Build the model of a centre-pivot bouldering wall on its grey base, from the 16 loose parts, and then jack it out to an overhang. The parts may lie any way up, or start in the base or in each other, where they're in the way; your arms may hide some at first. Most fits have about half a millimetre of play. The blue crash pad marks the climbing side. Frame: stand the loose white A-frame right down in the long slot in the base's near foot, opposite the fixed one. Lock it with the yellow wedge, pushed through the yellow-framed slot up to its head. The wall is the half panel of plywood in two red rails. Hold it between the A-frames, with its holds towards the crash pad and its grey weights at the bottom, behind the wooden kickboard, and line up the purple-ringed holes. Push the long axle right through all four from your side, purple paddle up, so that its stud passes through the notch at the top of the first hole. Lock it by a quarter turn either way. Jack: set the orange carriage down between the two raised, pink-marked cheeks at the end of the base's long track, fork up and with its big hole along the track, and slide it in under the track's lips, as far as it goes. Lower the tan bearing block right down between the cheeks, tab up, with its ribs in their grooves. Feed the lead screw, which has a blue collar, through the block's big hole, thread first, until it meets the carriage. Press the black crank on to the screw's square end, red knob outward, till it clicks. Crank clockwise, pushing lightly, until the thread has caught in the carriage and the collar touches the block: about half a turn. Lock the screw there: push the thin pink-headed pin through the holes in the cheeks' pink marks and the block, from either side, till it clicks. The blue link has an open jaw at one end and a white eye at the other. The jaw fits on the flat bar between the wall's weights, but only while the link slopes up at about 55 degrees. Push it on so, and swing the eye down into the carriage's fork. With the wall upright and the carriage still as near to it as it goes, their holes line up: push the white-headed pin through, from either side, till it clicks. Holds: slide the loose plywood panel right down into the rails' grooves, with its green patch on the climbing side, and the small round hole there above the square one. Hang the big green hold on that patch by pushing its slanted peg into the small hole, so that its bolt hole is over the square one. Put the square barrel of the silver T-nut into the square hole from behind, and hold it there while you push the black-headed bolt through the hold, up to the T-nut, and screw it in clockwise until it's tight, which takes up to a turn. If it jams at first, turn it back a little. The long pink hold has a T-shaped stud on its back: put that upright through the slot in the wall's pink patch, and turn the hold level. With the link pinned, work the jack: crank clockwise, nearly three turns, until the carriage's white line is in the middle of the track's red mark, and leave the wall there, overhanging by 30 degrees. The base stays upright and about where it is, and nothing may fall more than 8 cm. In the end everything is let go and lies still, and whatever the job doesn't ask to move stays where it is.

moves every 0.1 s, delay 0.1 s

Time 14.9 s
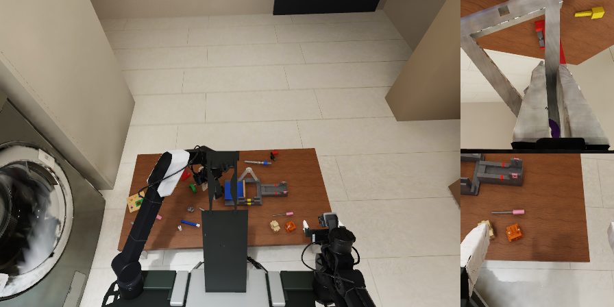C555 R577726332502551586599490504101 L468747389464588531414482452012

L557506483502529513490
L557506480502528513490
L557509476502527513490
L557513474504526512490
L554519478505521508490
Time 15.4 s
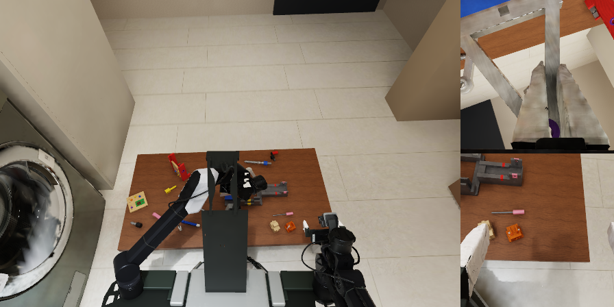C555 R577726332502551586599490504101 L495750379464577553409459497012

L550521483506516504490
L534514499506506497490
L519505510506498492490
L509496516506495491490
L504493516505495492490
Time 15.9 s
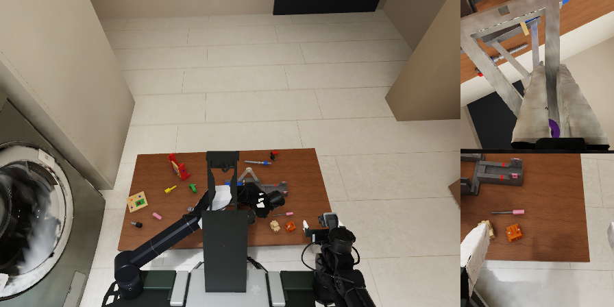C555 R577726332502551586599490504101 L511757377473573563408462504012

L501497511503497495490
L500501507502498497490
L499505504
L499506503
L498502503
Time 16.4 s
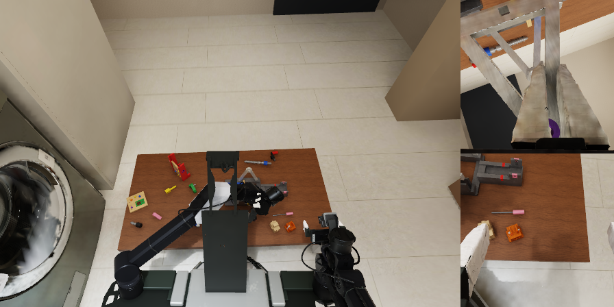C555 R577726332502551586599490504101 L511759379475572564406466501012

L499499503
L499497503
L500497503
L500497504
L500497503
L499498503
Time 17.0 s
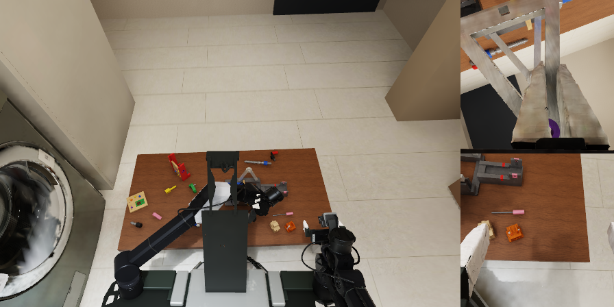C555 R577726332502551586599490504101 L511759380475572564406466501012

L499498502
hold
hold
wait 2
L500502500
L500504501
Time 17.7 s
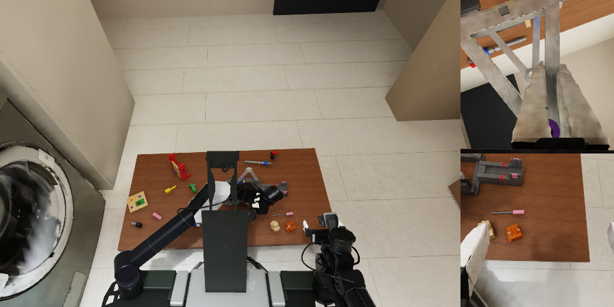C555 R577726332502551586599490504101 L511758380475572564406467500012

L499506501
L499508501
L499506500
L500505500
L500504500
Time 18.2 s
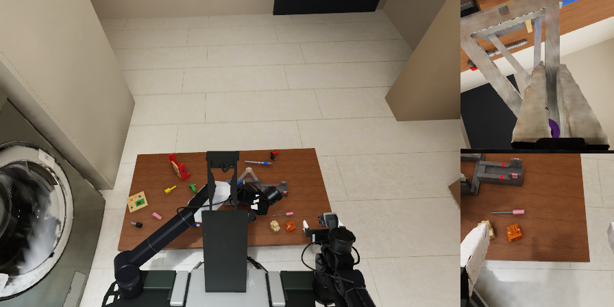C555 R577726332502551586599490504101 L511761381475572564406467500012

L500505500
L500506499
L500506499
L500508499
L500510498
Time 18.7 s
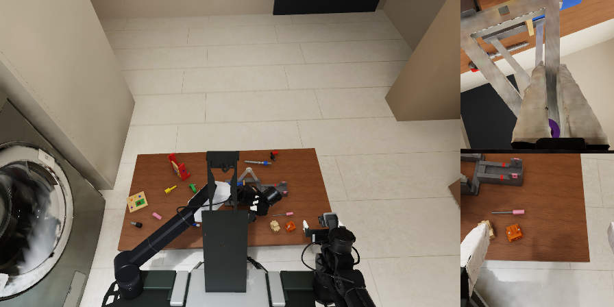C555 R577726332502551586599490504101 L511763381475572565406467500012

L499508499
L499506500
L499505501
L499506501
L498506500
L498506500
L499505501
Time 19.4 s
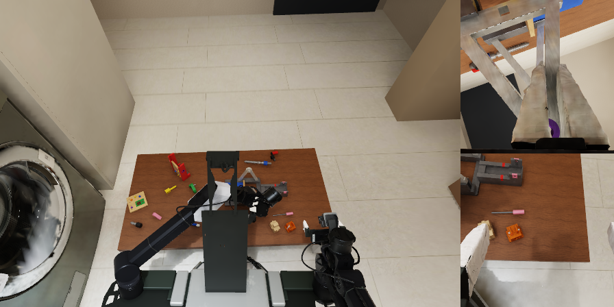C555 R577726332502551586599490504101 L511763380475572565406467500012

L498505501
hold
L502495499
L503494499
L502495499
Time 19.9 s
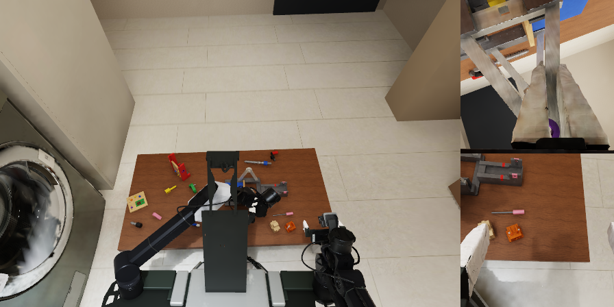C555 R577726332502551586599490504101 L510766381474572564406466500012

L502497499
hold
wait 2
L500503500
L501506500
L501509500
